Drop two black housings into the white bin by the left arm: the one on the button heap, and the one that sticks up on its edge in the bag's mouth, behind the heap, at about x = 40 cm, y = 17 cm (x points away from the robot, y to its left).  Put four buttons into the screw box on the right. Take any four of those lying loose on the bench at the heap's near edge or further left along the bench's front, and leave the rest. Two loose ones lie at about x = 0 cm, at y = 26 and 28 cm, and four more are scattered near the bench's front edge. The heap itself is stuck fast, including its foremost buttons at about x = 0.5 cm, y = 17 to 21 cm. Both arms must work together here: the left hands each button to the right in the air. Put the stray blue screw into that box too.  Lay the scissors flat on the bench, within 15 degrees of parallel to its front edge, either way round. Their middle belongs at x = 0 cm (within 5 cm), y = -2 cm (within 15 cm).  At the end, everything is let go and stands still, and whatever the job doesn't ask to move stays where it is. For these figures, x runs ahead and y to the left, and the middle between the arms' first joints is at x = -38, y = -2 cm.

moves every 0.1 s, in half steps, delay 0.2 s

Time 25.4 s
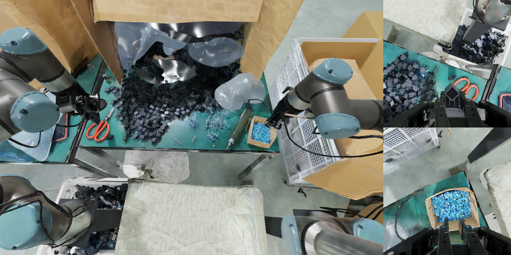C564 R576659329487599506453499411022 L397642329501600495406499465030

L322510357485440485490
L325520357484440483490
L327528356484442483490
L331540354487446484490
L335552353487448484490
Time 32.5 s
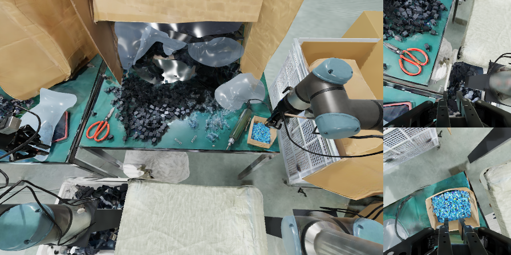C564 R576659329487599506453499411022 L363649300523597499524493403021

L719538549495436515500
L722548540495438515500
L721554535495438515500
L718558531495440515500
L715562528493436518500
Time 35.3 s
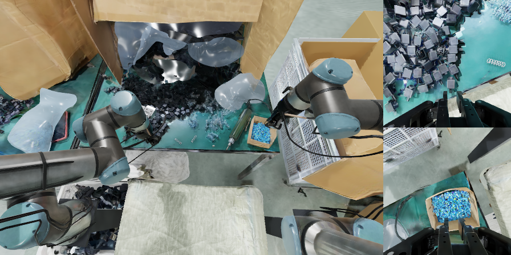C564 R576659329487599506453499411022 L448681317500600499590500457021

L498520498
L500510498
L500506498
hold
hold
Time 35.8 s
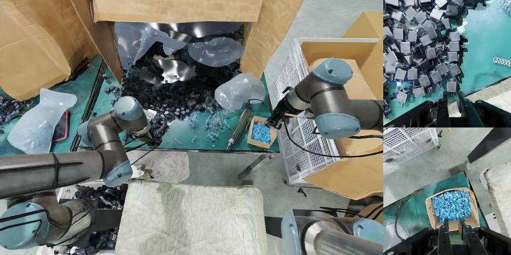C564 R576659329487599506453499411022 L448686317500600499590500457021

R487494496502502502508 L500502500500498500479
R472490491505502505508 L500500500502498500479
R448480484509502513508 L500500500502498500479
R428474477512502518508
R409466473515502524500 L500474502500500500495
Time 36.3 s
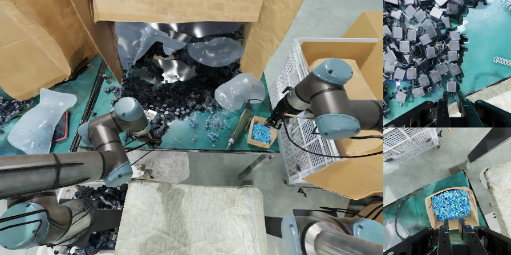C564 R574658328487599507453500412025 L448687317500600499590500457013

R396462469516504528500 L502450502500502500495
R387458465516504530500 L510426500500520492495
R381456464518504531500 L518412500505540483495
R379454462518504531500 L533398500507562472495
R378454460519504533500 L545388501510580466495
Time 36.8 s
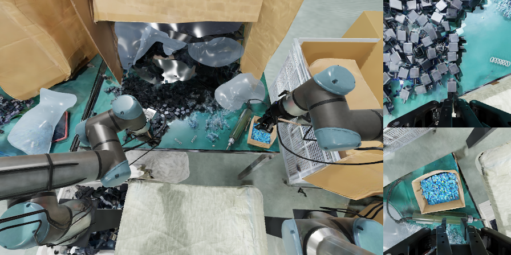C564 R561653324475596514452500412030 L448682317500600500589500455005

R378454460519504533500 L568392503512592459495
R378454460519504533500 L587398506514598457495
R378454460519504533500 L597414508514602455495
R376454461519504533500 L602430509513604453495
R375458465521504537500 L606442512513604453495
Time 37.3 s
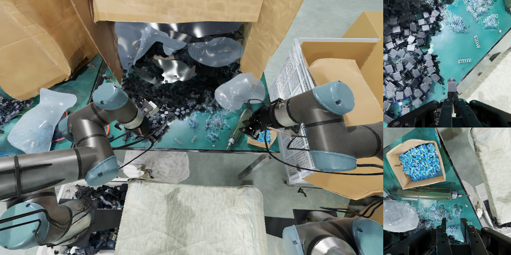C564 R543647319460589524450501414030 L456667317518598501563489424005

R373462468524504542500 L612452513513604453495
R371474476522504539500 L619458516515604452495
R369486485519504535500 L625460516515604452495
R375500496516502531500 L629462516515604452495
R379514505514502528500 L631464515515604452495
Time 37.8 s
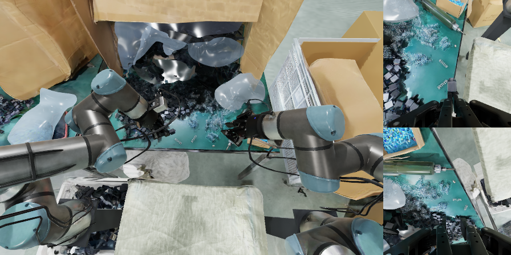C564 R524641315445576535447501415030 L473659318540591491511485402005

R396522512513502524500 L621466515512596455495
R413526515512502520500 L611470513510588459495
R439520512509502515500 L580478511508564470495
R461514510506502509500 L551486509504542481495
R478508504503502506500 L527492505504522489495
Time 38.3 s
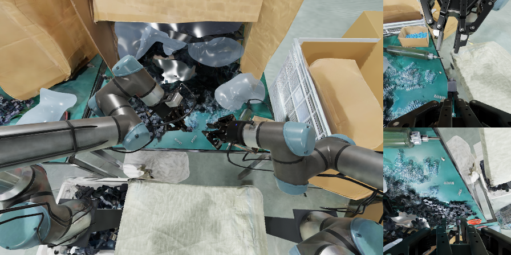C564 R508642315436566541446500416030 L490654320550583474462494408005

R488504502 L513496504501512494495
R494502501 L507498503
hold
hold
hold
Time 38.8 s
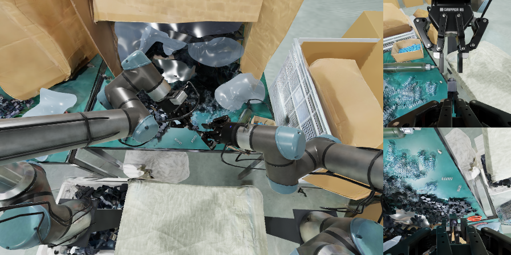C564 R504643316434562543445500416030 L496652320552579467446500416005

hold
hold
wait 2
R489512508
R478522514
R471530520
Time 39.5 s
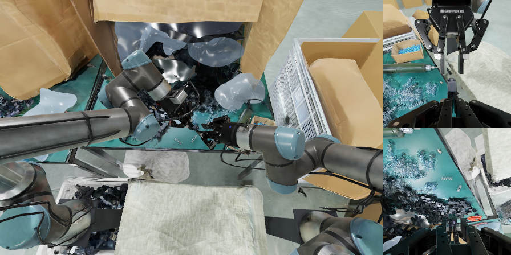C564 R503643316434562543445500416030 L496652321552578466446500416005

R467532521
R473528517
R478520512
R485514507
R491508504
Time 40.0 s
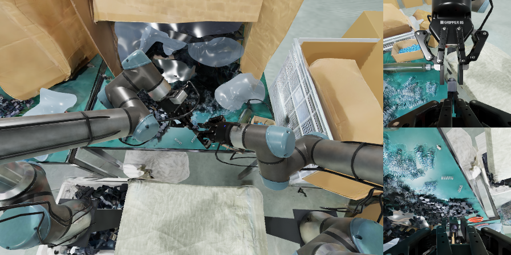C564 R500647319434562543445500416030 L496652321552579466446500416005

R496504503
R498502500
hold
R500500500500498500470
R500500500500498500470
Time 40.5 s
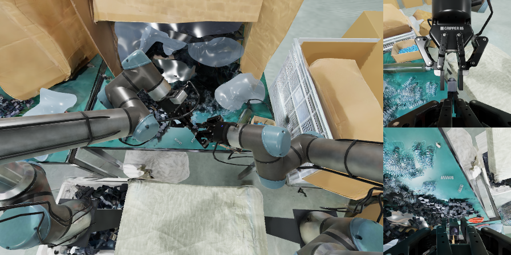C564 R498649319434562543445500416030 L496652321552579466446500416005

R500500500500498500470
hold
R500500500500500500484
R500500500500500500484
R500500500500500500484
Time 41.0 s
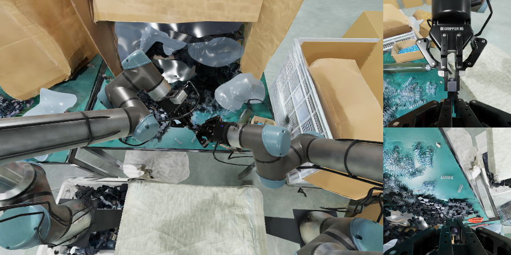C564 R498649319434562542446500416016 L496652321552579466446500416005

hold
L500500500500500500516
L500500500500500500516
R515490493 L481482508500498502516
R528478486 L460462516500498502516
R552476484498500498490 L436466516498478509500
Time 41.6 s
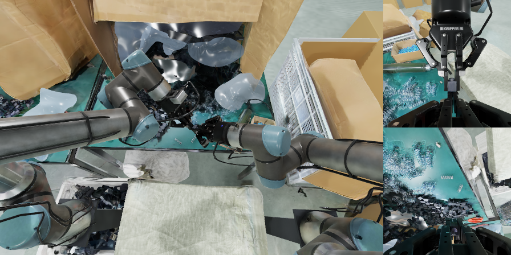C564 R498649319434562542446500416016 L496652321552579466446500416011

R570476484497500494490 L418474516495458515500
R595492498492500489490 L392496509488434525500
R616506508489500484490 L372516502486414531500
R630520520488498480490 L357530499483400536500
R639528524486498478490 L346540495481392538500
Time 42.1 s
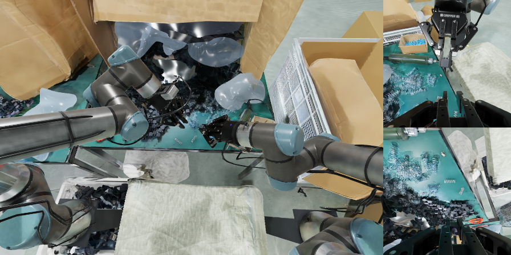C564 R507646318435564541446500416016 L487648323552581472459495409021

R644534527485498476490 L342544494481388538500
R648536528485498476490 L338546495481386540500
R648536530485498476490 L338546493481386540500
R648536530485498474490 L338548493481386540500
R648536530483498475490 L344546492481386540500
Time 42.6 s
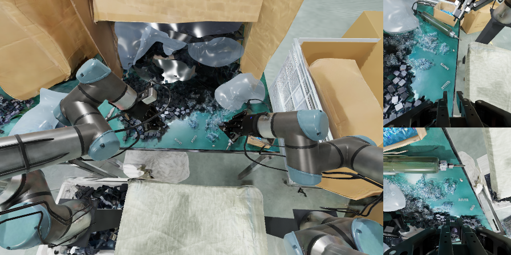C564 R527650322443574536447500415016 L464654322545589491515483403021

R649536532485498474490 L349546491481386540500
R651536532485498474490 L364544492481386540500
R651536532485498476490 L376542491481386540500
R647534531485498476490 L364556490481390538500
R643532531485498476490 L345570489481392538500
